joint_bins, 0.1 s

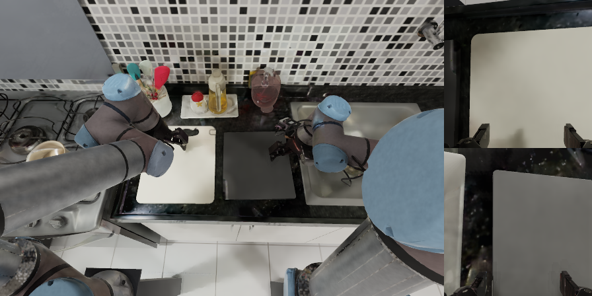R joints 81 -74 129 -142 -76 -11, 452 -206 39, -1 24 -97, -3 97 24, 87. L joints 63 -82 127 -140 -101 -28, 450 192 112, 0 -21 -98, -2 98 -21, 88. Camera 72 1 806, 49 2 -87, 2 -100 -1

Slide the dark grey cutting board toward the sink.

128 128 128 128 128 128 255 128 128 128 128 128 128 255
